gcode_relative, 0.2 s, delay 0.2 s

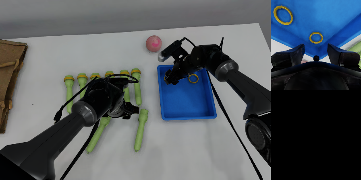R 505 -157 65, 26 18 -95, -59 81 0, 53. L 367 57 83, 11 -3 -99, 18 98 -1, 41. Camera 166 18 747, 38 -4 -92, -8 -100 0

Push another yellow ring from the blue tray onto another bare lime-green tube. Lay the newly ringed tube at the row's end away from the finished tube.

T1 G91 G1 X0.0 Y0.0 Z0.0 A0.0 B0.0 C0.0 S52.3
T2 G91 G1 X-13.8 Y-15.5 Z-0.3 A-0.2 B0.1 C-1.5 S42.0
